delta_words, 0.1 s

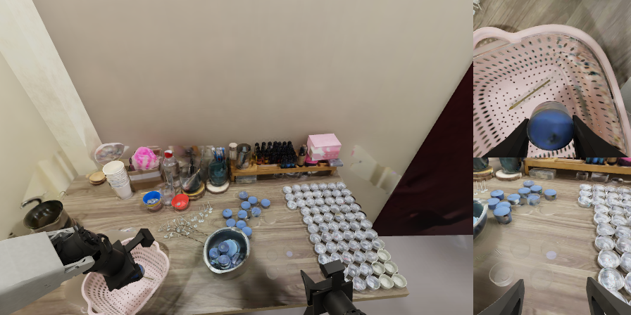R 192 644 283, -25 38 89, 96 -1 27, 54. L -288 643 285, 22 96 20, 65 1 -76, 38. Base. Camera 748, -1 64 76, 100 2 0

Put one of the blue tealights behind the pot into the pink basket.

R right 0 open 1 L left 3 down 25 near 5 tipnear 1 tipleft 1 close 3
